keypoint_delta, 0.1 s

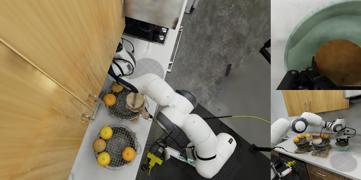R -139 1255 517, -10 99 6, -32 2 -95, 70. Camera 1510, 0 96 27, 100 0 0

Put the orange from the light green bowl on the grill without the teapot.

R549450469463491484485494562
